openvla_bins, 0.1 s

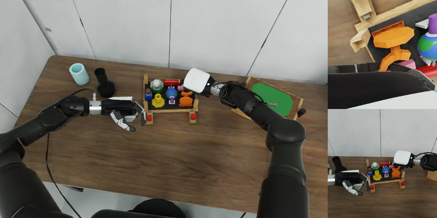R 124 -77 963, -1 36 93, -95 -31 11, 13, tips -53 139 167, -51 168 164, -39 119 98, -57 126 97, -77 128 95. L -89 61 772, 57 72 -39, 82 -49 29, 21, tips 55 134 169, 51 175 162, 41 124 102, 57 127 101, 77 129 98. Camera 846, 0 -48 -88

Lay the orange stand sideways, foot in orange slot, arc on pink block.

128 129 128 128 128 128 0 128 128 128 128 128 128 128 128 128 128 128 128 128 128 128 128 128 128 128 128 128 78 128 128 128 128 128 128 128 128 128 128 128 128 128 128 128
